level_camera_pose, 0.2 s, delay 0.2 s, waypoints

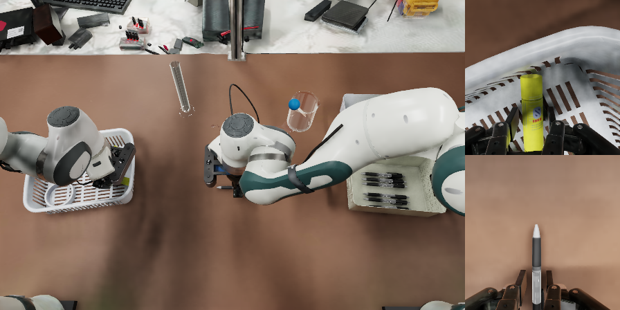R 2 924 388, 0 100 0, 0 0 100, 27. L -392 919 418, 0 100 0, -27 0 -96, 39. Camera 937, -2 88 48, 100 2 0
R500731347500600500500500600027 L402730355500600500473500404039

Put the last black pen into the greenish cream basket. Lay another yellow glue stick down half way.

R500731347500600500501500600023 L402730355499600500473500404035
